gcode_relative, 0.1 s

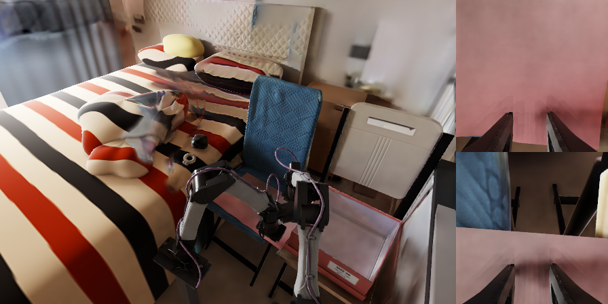R 490 -46 25, 33 -4 -94, -10 -100 1, 26. L 266 -23 33, 30 -2 -95, -9 -100 -1, 25. Camera -329 -175 911, 68 42 -60, 52 -85 0

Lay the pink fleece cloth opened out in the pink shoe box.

T1 G91 G1 X0.6 Y0.7 Z0.7 A0.1 B-0.2 C0.1 S25.8
T2 G91 G1 X0.3 Y0.0 Z-0.1 A0.0 B0.0 C0.0 S25.9
